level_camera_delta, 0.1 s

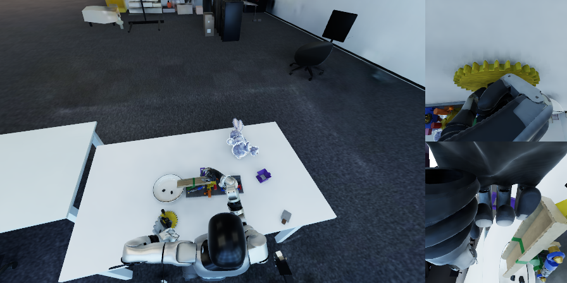R -44 835 482, -95 9 -31, 30 -8 -95, 17, tips 7 -81 133, 6 -111 131, 13 -77 86, 27 -80 86, 39 -82 70. L -227 990 311, 23 71 67, -95 0 32, 24, tips 8 74 134, 4 111 133, 10 78 86, 25 81 82, 38 84 71. Camera 1011, 1 75 66, 100 -2 0

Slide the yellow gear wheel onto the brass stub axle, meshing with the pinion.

R500500500500500500503t500500500i500500500m500500500r500500500 L500499500500500500476m500500500l500500500
